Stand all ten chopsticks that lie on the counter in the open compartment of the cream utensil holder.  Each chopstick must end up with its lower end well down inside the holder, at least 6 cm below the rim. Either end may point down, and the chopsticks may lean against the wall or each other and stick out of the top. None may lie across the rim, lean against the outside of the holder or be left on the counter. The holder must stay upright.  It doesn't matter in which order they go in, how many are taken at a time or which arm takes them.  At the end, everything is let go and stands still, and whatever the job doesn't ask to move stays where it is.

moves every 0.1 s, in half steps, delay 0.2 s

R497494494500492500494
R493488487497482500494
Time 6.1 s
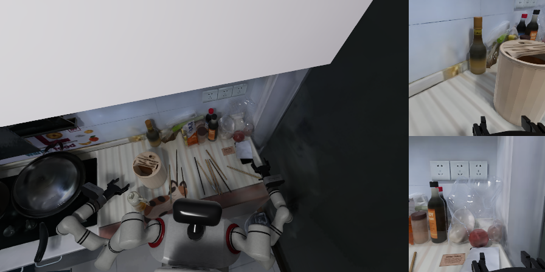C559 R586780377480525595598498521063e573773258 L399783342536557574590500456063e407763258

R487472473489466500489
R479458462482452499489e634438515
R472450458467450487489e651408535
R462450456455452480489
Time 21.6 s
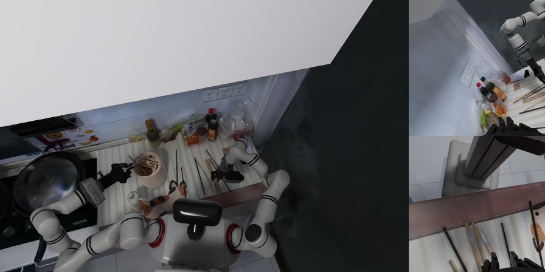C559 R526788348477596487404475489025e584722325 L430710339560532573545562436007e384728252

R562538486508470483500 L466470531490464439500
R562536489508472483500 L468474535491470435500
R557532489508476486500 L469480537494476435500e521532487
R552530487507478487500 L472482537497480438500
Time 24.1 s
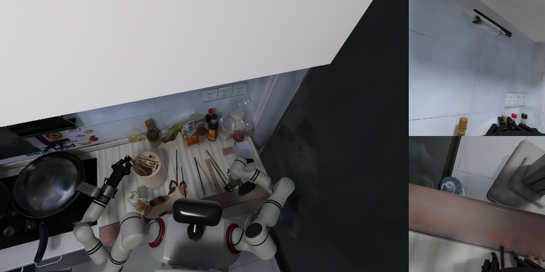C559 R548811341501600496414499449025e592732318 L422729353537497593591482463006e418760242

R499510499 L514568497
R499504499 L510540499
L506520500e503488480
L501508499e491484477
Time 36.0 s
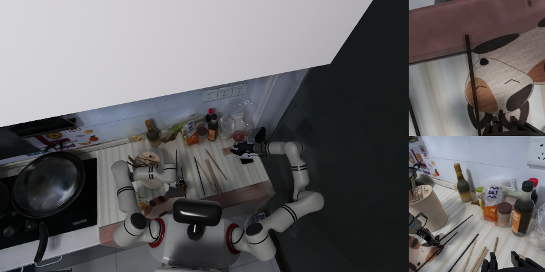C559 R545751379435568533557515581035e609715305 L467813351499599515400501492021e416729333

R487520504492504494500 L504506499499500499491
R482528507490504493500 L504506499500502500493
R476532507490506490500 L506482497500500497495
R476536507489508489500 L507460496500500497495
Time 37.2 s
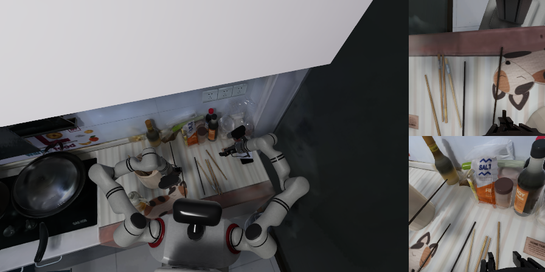C559 R533770382452585524572521566036e597713318 L472775351529595514411532467005e401715326

R473536507491508489500 L467378510493452442500
R472538506491508489500 L459384510493452442500
R473538504493510487500 L448388510493450439500
R472538503493510487500 L441390509493452439500
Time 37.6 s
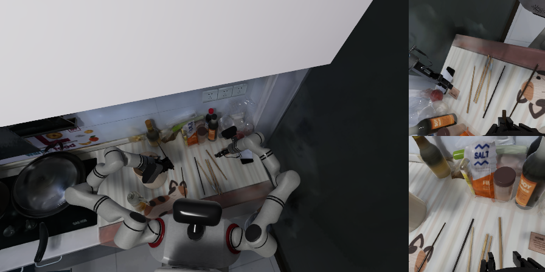C559 R527778383462590521579520559036e588713324 L466745353562574527453562438005e385718305

R470538504493510487500 L432394509491452441500e486554415
R472538506494510486500 L426396509491454441500e494552424
R472538503496510487500 L421408503489456441500
R473538501496510487500 L418412500486454441500
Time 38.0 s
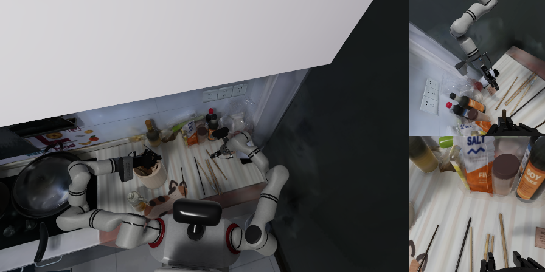C559 R523786384471594519584516551036e580714328 L454725355575548545500568427005e380726289

R473538501497510489500 L417420499483456441500
R473536501499510487500 L417428499482458442500
R476534501499510487500 L419442496477460441500
R476530501500510489500 L424452494474462441500
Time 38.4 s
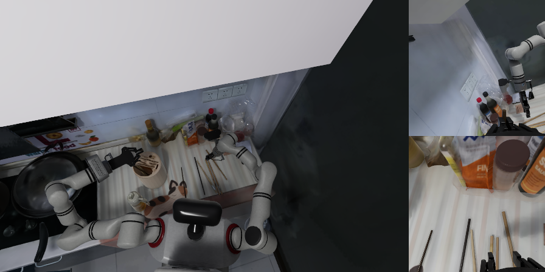C559 R518793384481596518590510543036e569715331 L437707355572523565550547428005e381733273

R479528501500508492500 L429466494474464443500
R482526501501506493500 L435476494476466448500
R487520501501506493500 L450486496479474459500
R490514501500504494500 L460490497484480468500
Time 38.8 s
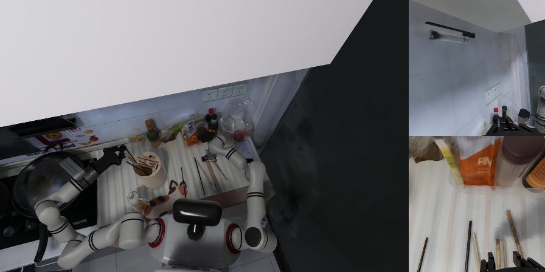C559 R513800384488598518593504537036e560717332 L422699354559509580580504441005e384734260

R494506503 L477494497491488480500
R497502503 L489496500497494492500
L497496500
L499496499
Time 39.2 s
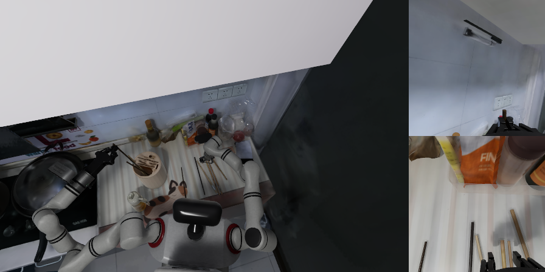C559 R511802384491598518594502534036e555718332 L415698353550507586586482452005e386734252

hold
L500496500
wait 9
R503506503 L503516500
R507514504 L507532499
R511522506 L514568500
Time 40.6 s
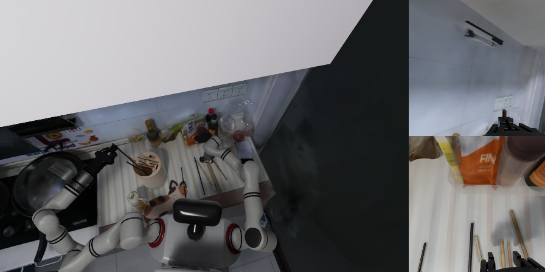C559 R511803384492598518594501534036e555718332 L415697353550506586586481452005e387735251

R514530508 L520594500
R513532510 L521610499
R510532507 L524618499
R504526504 L525616497
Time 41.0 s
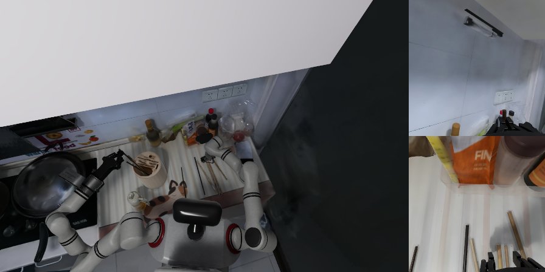C559 R514808387492598519594501534036e554721332 L419715353549506587586482452005e396748250

R501522501 L527610496
R500514500 L523588497
R500510500 L518570499
R501506499 L510542499
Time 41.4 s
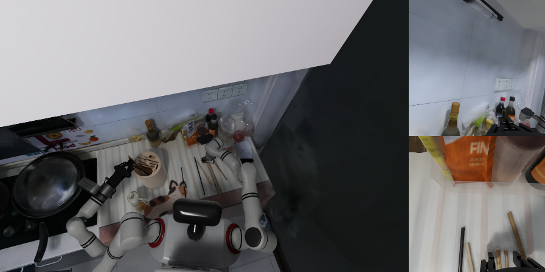C559 R514811388492598519594501534036e553723331 L423735353549506587586482452005e409760249

R499504499 L507522499
L503510500
L501508499
R500504497 L503506497
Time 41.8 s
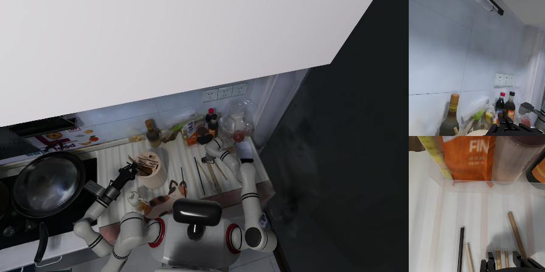C559 R514812388492598519594501534036e552723331 L425742353549506587586481453005e416764249

R500504497 L504504499
R500504497 L503504500
R500504497 L503504500
R500504497 L504504499
R500504497 L504504499
R500504497 L503504500
R500504497 L503504500
R500504497 L504504499
R500504497 L504504499
R500504497 L503504500
R500502497500502500494 L503502500499502501521
R500500497500502500494 L504502499499502501521
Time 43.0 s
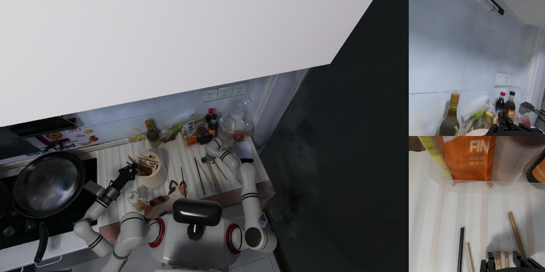C559 R514812388492598519594501534036e552723331 L424742353549506587586481453005e416764249

R500502497500500500489 L503502500500502500515
R501502499500500500489 L503500500
R503504500500502500489
R503504500500502500489 L504500499
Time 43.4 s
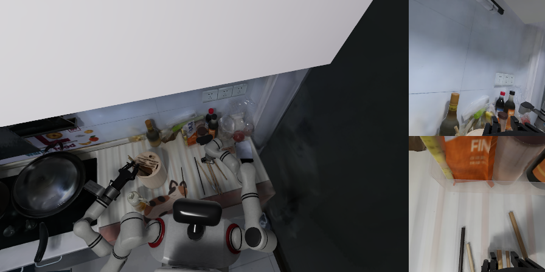C559 R514812388492598519594501534026e552723331 L424742353549506587586481452025e415764249

R501504499499500501490 L504502499
R501504499499500501491
R500502497499502501493
R500502497500502500494
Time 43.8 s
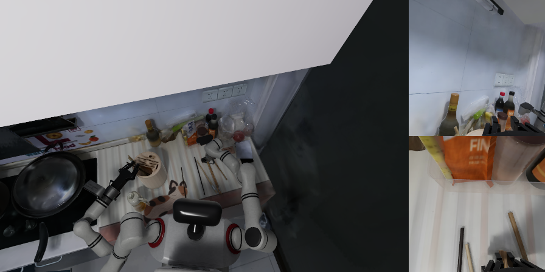C559 R514813388492598519594501534012e552723331 L425742353550506587586481452025e415764249

R500502497500500500495
R501502499499500501504
R499484499 L496494499500502503500
R497466497 L490486499500504506500
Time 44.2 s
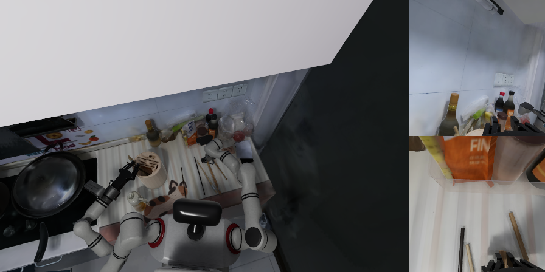C559 R514813388492598519594501534011e553723331 L425742353550506587586481452025e415763249

R469430494504494507500 L480472500501506510500
R449408489509490511500 L475464500503508514500
R425394485513484518500 L473468501503510517500
R412392480516480521500 L477474503503510517500
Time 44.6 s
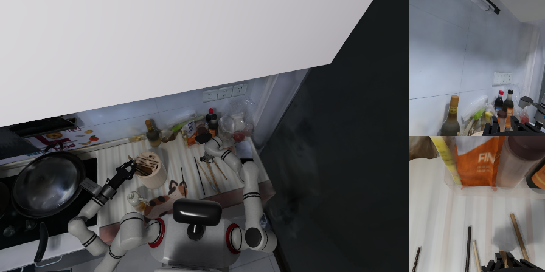C559 R508801386488597521593504537011e556718332 L421737352553509584585487448025e407760251

R405394476518478524500 L482482504503510514500
R404396475518478524500 L482488504504510516500
R404396472520476525500 L483494506503510517500
R402394470520476528500 L486496506501510516500
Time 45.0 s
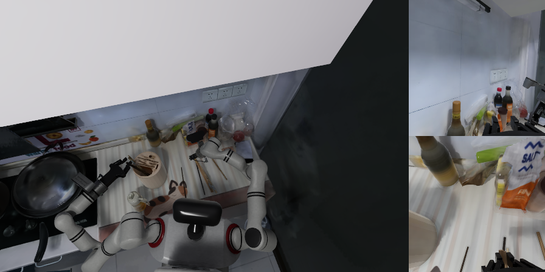C559 R489779381468590529584513552011e561711332 L417734353558513581582498442025e397753255

R407394469520476528500e504496499 L486502506501510516500
R409392469521476527500e497498500 L484504507504510516500
R412396463521478527500 L484508507503510517500
R412394461521478527500 L486510506501510516500
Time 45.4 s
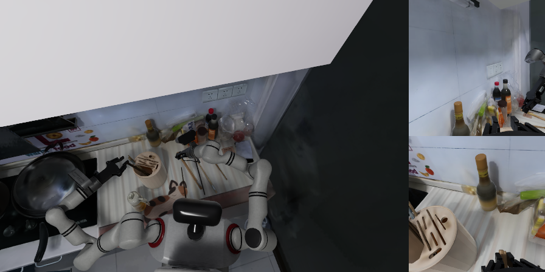C559 R471760375448579534572519567011e562709332 L414733354561518577577508437025e392749259

R412388463521480527500 L484510507501510516500
R414388465521482527500 L484510507501510516500
R411390459524482527500 L484510507501510516500
R408392456524482527500 L484510507501510516500
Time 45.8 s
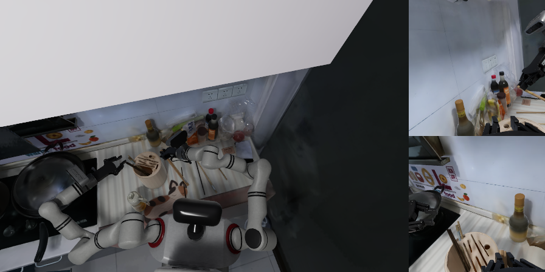C559 R452738367429561535557520580011e559707332 L410735356564523573571518432025e388745264

R404394458527480530500 L483508506503510517500
R402396459528480534500e455526500 L483508506503512517500
R404408461533478538500e455548500 L483508506501510516500
R405418462535476541500 L484508504500510514500
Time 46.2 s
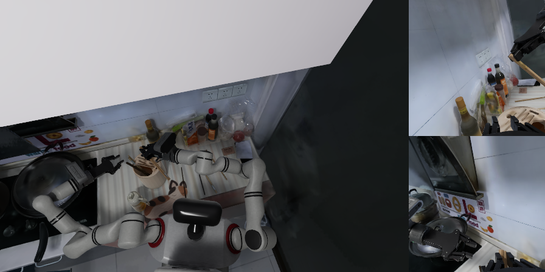C559 R433715360414538534542513590011e553706332 L407737357566530569563528428025e384740269

R431444476528482534500 L486506503500508511500
R452464483521486527500 L490504501500504508500
R475482492513490516500 L496502501
R489494497503496508500 L497502500
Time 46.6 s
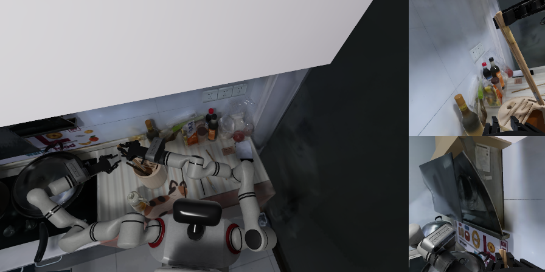C559 R415699353403504525525498597011e545716331 L403738358567535565555535424025e381735273

R499496501
hold
R503496503
R501496501
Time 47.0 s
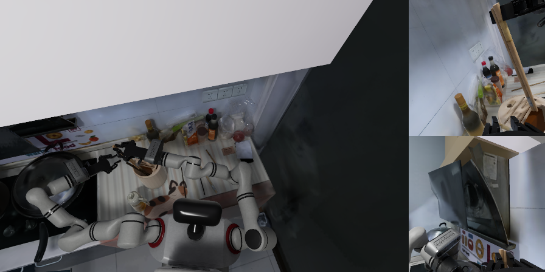C559 R413698352403501523523497597011e544718331 L403739358567536565555535424025e381735274

R501496501
R501496501
R501496501
R501496501
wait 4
R504518501
R508534500
R514570497
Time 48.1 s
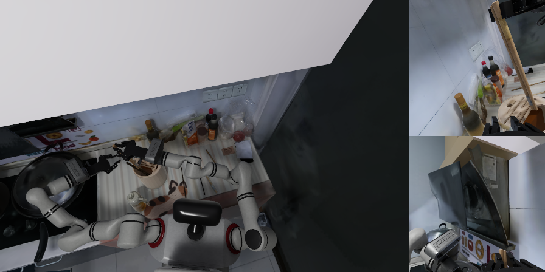C559 R414698352403500523523497597011e544720330 L403739358567536565555535424025e381734274

R518594496
R521616499
R524618499
R525616497
